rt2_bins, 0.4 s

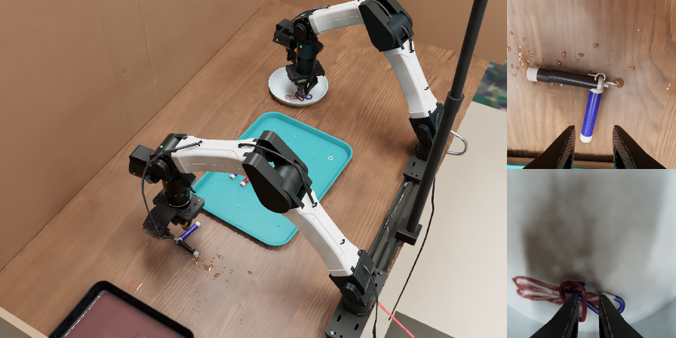R 409 -327 24, -1 0 -100, -71 -70 1, 16. L 438 277 62, 0 0 -100, 100 -4 0, 28. Camera -74 849 1120, 32 -57 -76, -87 -49 0

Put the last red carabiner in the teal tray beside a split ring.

0 128 128 128 128 128 128 213 127 128 127 128 129 134 180
